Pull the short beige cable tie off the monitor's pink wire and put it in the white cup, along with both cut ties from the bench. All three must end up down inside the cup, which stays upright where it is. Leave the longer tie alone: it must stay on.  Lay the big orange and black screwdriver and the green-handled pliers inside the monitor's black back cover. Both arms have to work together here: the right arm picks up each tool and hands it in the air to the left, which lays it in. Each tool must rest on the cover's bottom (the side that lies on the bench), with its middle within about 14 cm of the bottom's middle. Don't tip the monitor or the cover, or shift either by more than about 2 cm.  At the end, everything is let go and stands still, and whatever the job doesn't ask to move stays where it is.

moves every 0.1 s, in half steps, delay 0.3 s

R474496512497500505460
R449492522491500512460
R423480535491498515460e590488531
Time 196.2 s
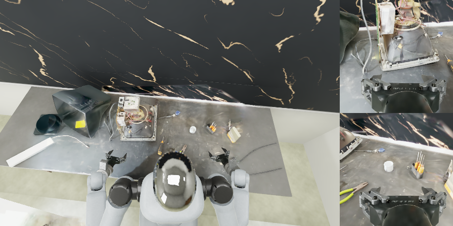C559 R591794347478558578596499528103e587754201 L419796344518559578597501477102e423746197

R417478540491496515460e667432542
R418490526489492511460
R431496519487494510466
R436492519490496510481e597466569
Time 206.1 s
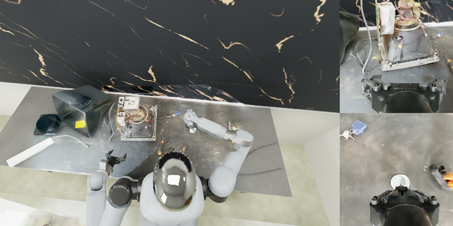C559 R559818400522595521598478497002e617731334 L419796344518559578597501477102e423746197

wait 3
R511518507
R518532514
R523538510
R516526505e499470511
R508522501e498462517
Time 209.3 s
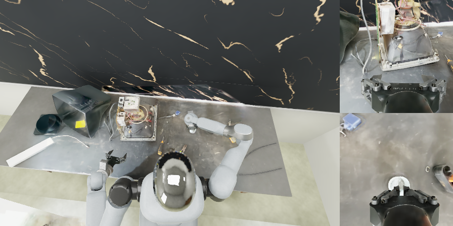C559 R561825400522595520598478497014e615719339 L419796344518559578597501477102e423746197

R431490376498528514528
R431490379498526514515
R436490382497526515500
R436490385498526514500
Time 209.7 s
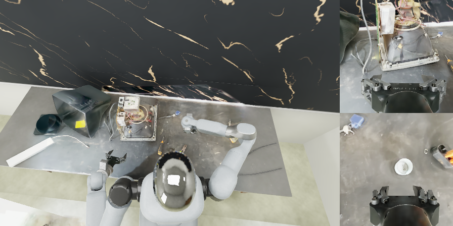C559 R552816385519597518597484480068e617715338 L419796344518559578597501477102e423746197

R440490387497526512500
R437492387497526512500
R447508407499522511500
R457526422499516511500
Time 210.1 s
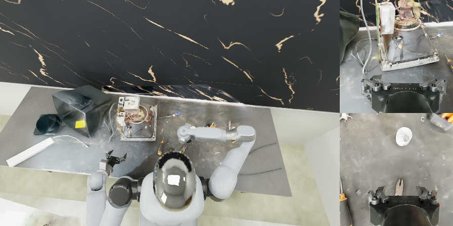C559 R540814363513598514591494459077e617719337 L419796344518559578597501477102e423746197

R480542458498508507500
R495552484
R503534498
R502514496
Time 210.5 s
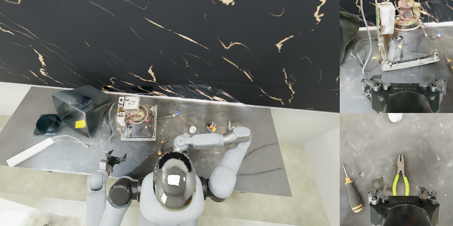C559 R530816347507599513584501446077e614725338 L419796344518559578597501477102e423746197

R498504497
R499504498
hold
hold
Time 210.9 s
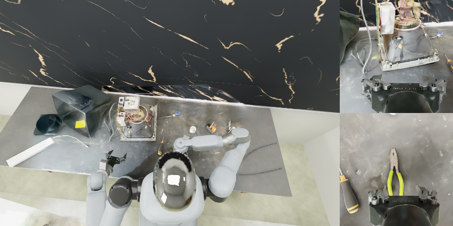C559 R530821346507599512584501445077e614728337 L419796344518559578597501477102e423746197

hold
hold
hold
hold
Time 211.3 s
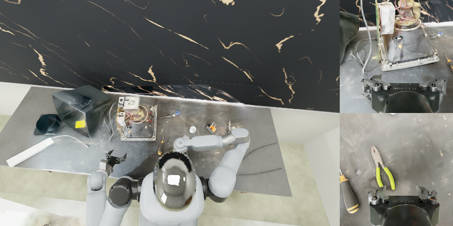C559 R530821346507599512584501445077e614728337 L419796344518559578597501477102e423746197

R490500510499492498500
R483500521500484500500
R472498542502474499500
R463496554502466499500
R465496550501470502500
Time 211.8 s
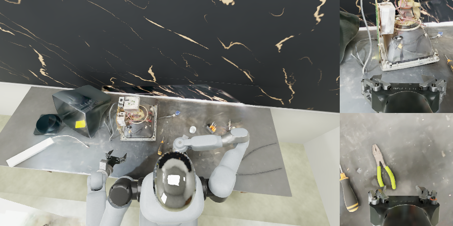C559 R529822346507599511586500449077e612728338 L419796344518559578597501477102e423746197

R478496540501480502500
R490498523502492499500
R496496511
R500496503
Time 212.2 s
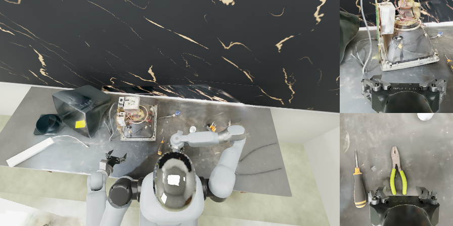C559 R522822354504599513595500469077e608726342 L419796344518559578597501477102e423746197

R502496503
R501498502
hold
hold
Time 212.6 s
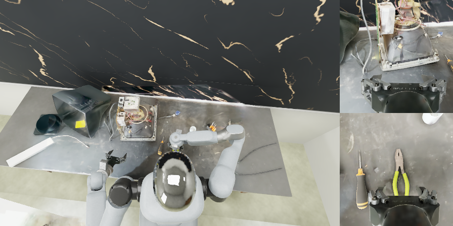C559 R521822356504599513596500471077e607726343 L419796344518559578597501477102e423746197

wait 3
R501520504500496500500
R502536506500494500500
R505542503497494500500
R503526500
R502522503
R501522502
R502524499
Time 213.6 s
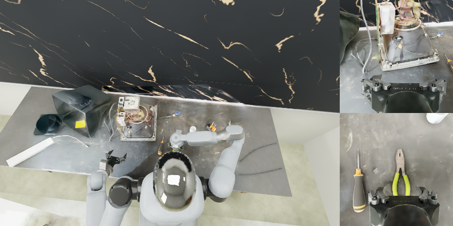C559 R522827357503599513597500475077e607727342 L419796344518559578597501477102e423746197

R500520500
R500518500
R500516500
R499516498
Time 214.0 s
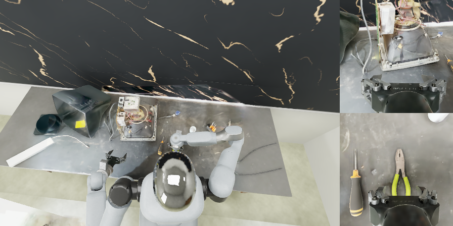C559 R522830358503599513597500475077e607729342 L419796344518559578597501477102e423746197

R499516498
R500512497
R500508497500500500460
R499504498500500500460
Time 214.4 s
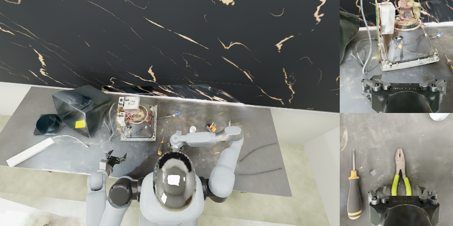C559 R522832359503599513597500475077e606730342 L419796344518559578597501477102e423746197

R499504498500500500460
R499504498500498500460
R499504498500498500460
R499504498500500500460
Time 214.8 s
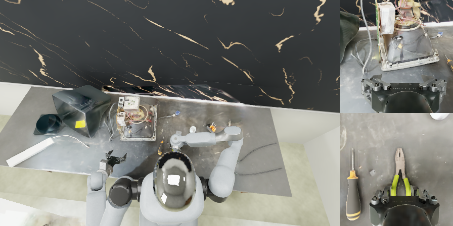C559 R522834359503599513597500475048e606730342 L419796344518559578597501477102e423746197

R499502498500500500460
hold
hold
hold
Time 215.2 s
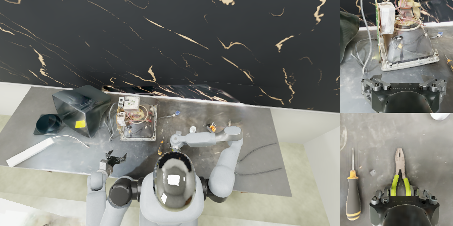C559 R522834359503599514597500475047e606730342 L419796344518559578597501477102e423746197

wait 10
R500482497
R500464497
R498440501500494500490 Le478476497
R496426508501488502490 Le472470497
R491440507502472503490 L502502499
R490458503503460500490 L500500500
R490470500503456500490
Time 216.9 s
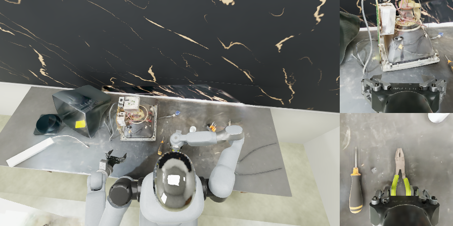C559 R522827357504599512598499478047e607727342 L418796344518559578597501477102e422744196

R488474501501452502490 Le470468498
R491478502500452500490 Le466462499
R491478502502452499490 L503504498
R490476500503452500490 L522498503500510500460
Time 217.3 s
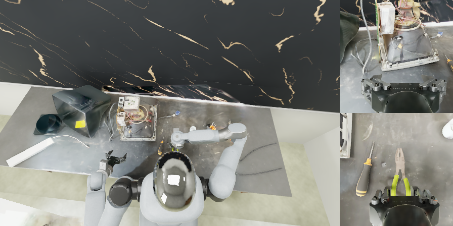C559 R520819357499599513600500507047e608721343 L418796344518559578597501477102e420742196

R490476500503452500490 L541496506500522500460
R493478501503454500490 L566492510500536500460e415458534
R491478502501454502490 L580494508498544501475e397456550
R493480501500456500490e493446508 L592494507498550501488
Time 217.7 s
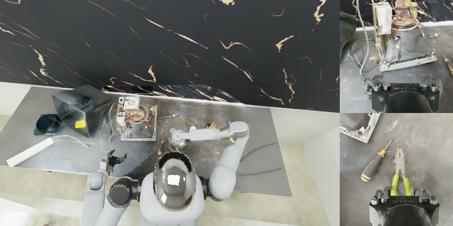C559 R518816356495599512592500538047e609716343 L420796344520560578597501474094e416739196

R492480503502462499490e472398519 L593492509500550500495
R496480508503466498490 L591492513500550500500
R502482509503466498490 L591494513497550500500
R502484509503468498490e449388507 L591492510497550500500
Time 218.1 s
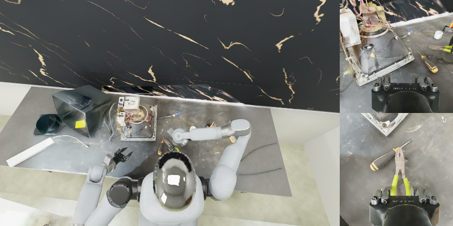C559 R515813354489599508572502570047e608708344 L439794346546560566582501442051e397733208

R502484509503468498490 L591492510500548500500
R496482508504464499490 L586494509500544500500
R497482505504460499490 L579496507497542500500e432424657
R494480505502456499490e450428491 L564498504497534500500e449404652
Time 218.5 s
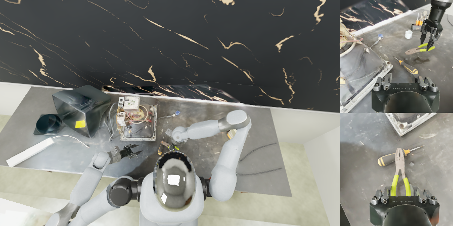C559 R513810354488599505552502585047e599686347 L457792348566561544555501417050e379730231

R492478503502454499490e453436491 L549502505498528501500
R492478509504454499490 L545506503497524500500
R491480505503454500490 L539508505498520501500
R490482503503464500490e457454488 L548522503497518502500
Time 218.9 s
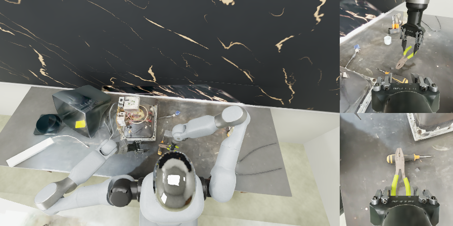C559 R512808353486599502528502596047e591674347 L471790349575561526532501405050e367719257

R491484505503474500490e452450487 L564528504496518501500
R499490508502484499490 L558530506497510500500
R500494510 L548534506
R498496507e485484494 L527522499
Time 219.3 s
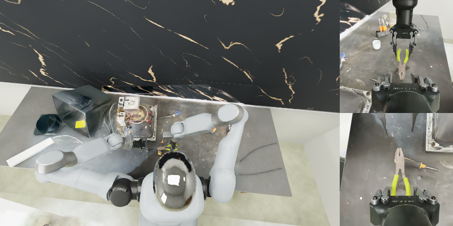C559 R510804352486599498494501600047e584665345 L483791350578562511513501401050e370690291

R498496504e485484494 L514508499
R499496506 L508502501
L508502501
L508502501
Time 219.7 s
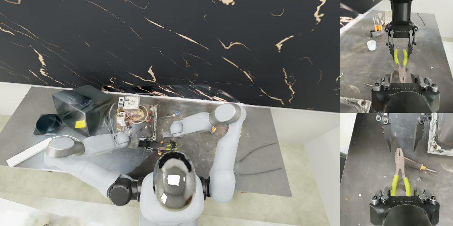C559 R510804353486599498489501599047e580662344 L489796351578562508510501400050e376687305

L508502501
L506502501
hold
hold
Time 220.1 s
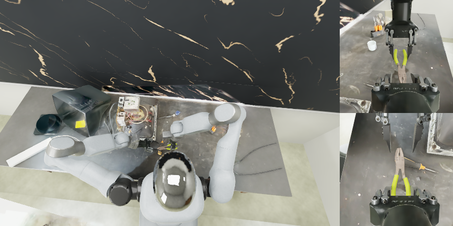C559 R510803353487599498489501599047e579661344 L489796351578562508510500401050e376687305

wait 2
L517514502
L530524502
L532524498
L517514499
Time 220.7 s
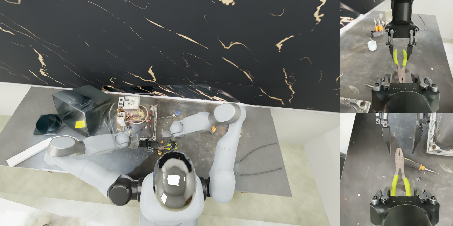C559 R510803353486599498489500599047e579661343 L491796351579561509511500401050e377687307

L514512502
L515512503
L516512501
L513510500
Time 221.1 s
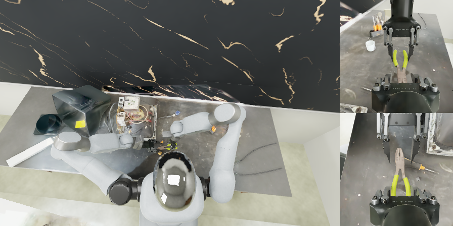C559 R510803353486599498489500599047e579661343 L496800351579561508511500401050e381688314

L510508500
L510508500
L508508501
L508508501
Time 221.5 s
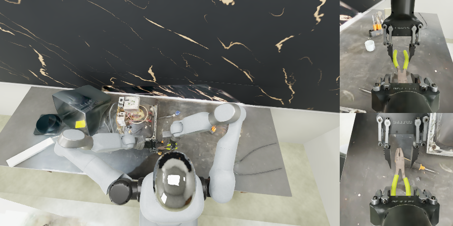C559 R510803353486599498489501599047e579661343 L499802352578561508511500401050e383689318

L507506502
L504502499500500500460
L502500499500500500460
L500500500500500500460
